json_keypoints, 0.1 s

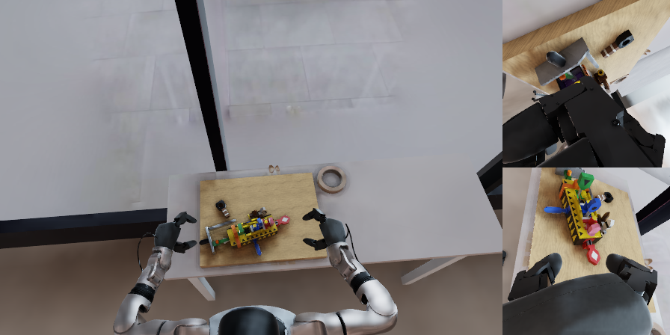R 308 -181 149, 30 75 -60, 90 -1 43, 55, tips -14 42 129, -15 107 126, -47 34 57. L 318 178 138, 21 -82 -53, 91 -4 42, 54, tips 29 45 122, 32 108 127, 51 33 44. Camera -41 -21 1173, 49 0 -87, -3 -100 -2
{"right": {"points": [272.6, -270.5, 221.0, 274.5, -180.6, 133.2, 342.1, -181.6, 165.6], "thumb": [-13.9, 42.4, 128.8], "index": [-15.4, 106.7, 126.1], "middle": [-47.3, 34.5, 56.9]}, "left": {"points": [292.9, 276.3, 201.5, 351.3, 176.1, 153.5, 284.6, 179.1, 122.5], "thumb": [29.4, 44.9, 121.6], "index": [31.9, 107.9, 127.3], "middle": [51.0, 33.2, 44.5]}}

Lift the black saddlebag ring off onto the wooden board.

{"right": {"points": [272.6, -270.4, 220.9, 272.0, -180.5, 131.9, 344.4, -181.5, 166.7], "thumb": [-13.8, 42.6, 128.8], "index": [-15.3, 106.3, 126.1]}, "left": {"points": [286.9, 283.9, 204.9, 351.4, 182.5, 165.0, 278.8, 181.9, 130.3], "thumb": [29.2, 45.5, 121.6], "index": [31.8, 107.3, 127.2]}}
